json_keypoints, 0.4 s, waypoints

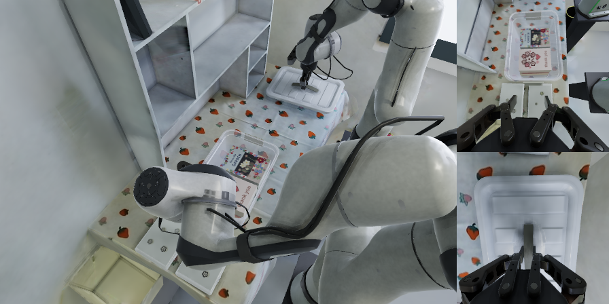R 332 -581 64, -5 -6 -100, -1 -100 6, 23. L 388 309 242, 0 -34 -94, -100 0 0, 69. Camera 153 578 989, 28 -53 -80, -89 -46 0
{"right": {"points": [338.3, -574.1, 183.5, 332.4, -559.9, 62.6, 331.8, -602.6, 65.2]}, "left": {"points": [387.2, 349.2, 355.4, 342.9, 308.4, 242.3, 432.3, 308.8, 242.5]}}

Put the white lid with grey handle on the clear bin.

{"right": {"points": [345.4, -428.7, 311.5, 342.9, -418.5, 191.6, 349.0, -437.5, 191.5]}, "left": {"points": [387.4, 349.2, 355.5, 342.8, 308.5, 242.5, 432.6, 308.7, 242.6]}}
